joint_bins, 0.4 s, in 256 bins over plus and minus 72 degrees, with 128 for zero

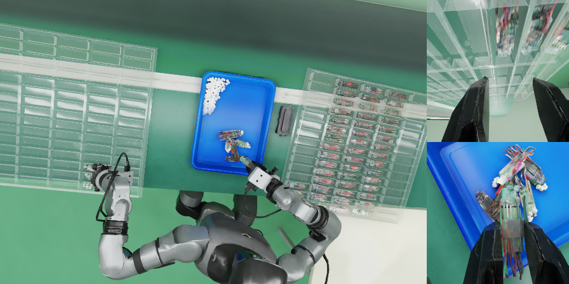R joints -58 -44 40 -38 78 76 -10, 210 5 95, 19 57 -80, 97 -23 7, 20. L joints 69 61 46 -22 45 11 -68, 1 456 70, -21 55 -81, -97 -25 8, 38. Camera 341 302 991, -12 -17 -98, 39 -91 11

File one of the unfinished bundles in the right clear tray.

147 78 134 138 76 61 202 0 128 128 128 128 128 128 128 121
